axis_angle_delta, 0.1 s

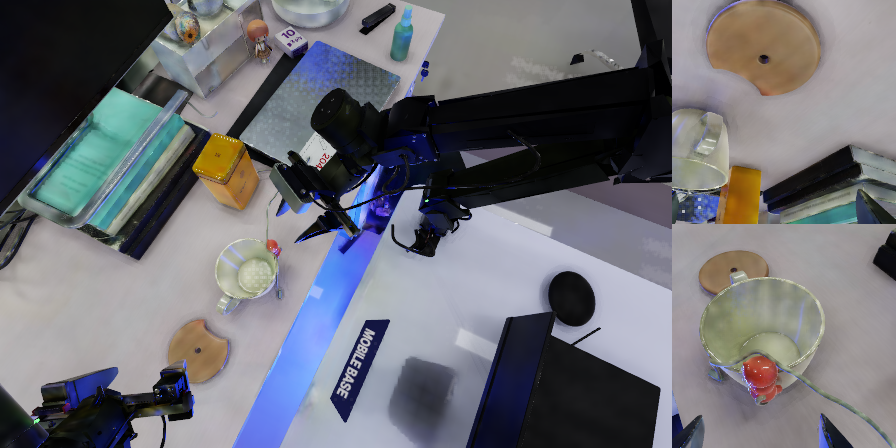R 218 -139 330, 38 77 -52, 89 -45 -1, 53. L 271 131 366, 25 -39 -89, 83 56 -1, 86. Camera 70 -10 823, 16 -31 -94, -89 -46 0

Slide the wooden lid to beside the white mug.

right position: -1.5 -1.6 2.4; rotation: -0.41 0.90 0.13 3.5; gripper: 7.2
left position: 0.0 0.0 0.0; rotation: 0.88 0.44 -0.17 0.1; gripper: 8.7
